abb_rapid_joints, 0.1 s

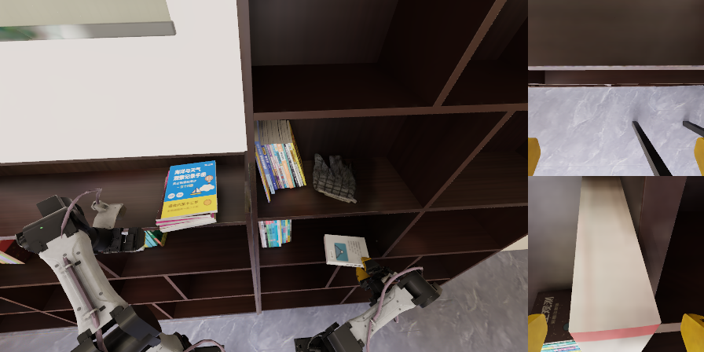R joints -66 160 55 72 -79 59, 297 -474 16, 96 25 -10, -10 0 -100, 80. L joints 40 90 109 -89 17 37, 271 385 411, 43 -2 -90, 0 -100 2, 94. Camera -65 -19 993, 70 -4 -71, -7 -100 -1
T_ROB_R: MoveAbsJ [-65.5,160.0,55.4,72.1,-78.6,59.2], vmax, fine, tool0;
T_ROB_R: g_MoveTo 80.4;
T_ROB_L: MoveAbsJ [40.2,90.2,108.6,-88.8,17.3,37.1], vmax, fine, tool0;
T_ROB_L: g_MoveTo 93.9;

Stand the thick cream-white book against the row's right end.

T_ROB_R: MoveAbsJ [-65.5,160.0,55.4,72.0,-78.6,59.0], vmax, fine, tool0;
T_ROB_R: g_MoveTo 80.2;
T_ROB_L: g_MoveTo 94.0;
